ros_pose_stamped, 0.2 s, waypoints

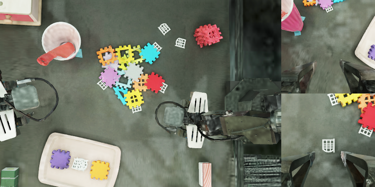R -23 -221 34, 2 30 -95, 99 -11 -1, 51. L 20 204 105, 11 -37 -92, -95 -30 1, 51. Camera 13 3 840, 4 -13 -99, 0 -99 13
right_pose: {position: {x: -0.0232, y: -0.2209, z: 0.0337}, orientation: {x: -0.735, y: -0.661, z: -0.110, w: 0.104}}
right_gripper: {position: 0.0505}
left_pose: {position: {x: 0.0198, y: 0.2039, z: 0.1049}, orientation: {x: 0.792, y: -0.578, z: 0.156, w: 0.118}}
left_gripper: {position: 0.0508}

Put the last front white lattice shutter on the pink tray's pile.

right_pose: {position: {x: -0.0215, y: -0.2075, z: 0.0226}, orientation: {x: -0.735, y: -0.661, z: -0.110, w: 0.104}}
right_gripper: {position: 0.0507}
left_pose: {position: {x: 0.0198, y: 0.2039, z: 0.1049}, orientation: {x: 0.793, y: -0.578, z: 0.156, w: 0.117}}
